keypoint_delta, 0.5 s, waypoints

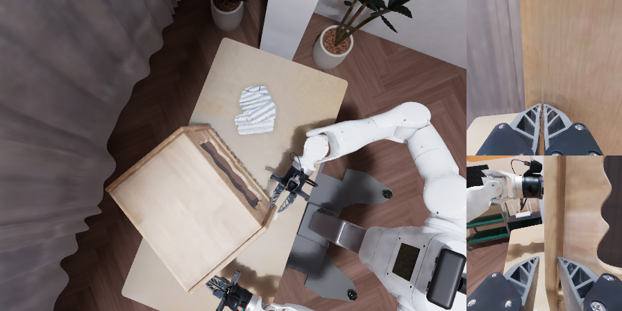R 151 1035 -71, -46 32 -83, -85 12 52, 22. L -92 1008 -302, -86 17 48, 48 0 88, 0. Camera 1249, 0 99 11, 100 0 0

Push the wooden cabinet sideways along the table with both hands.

R457506521573483485572489458 L477502471545501550536501556
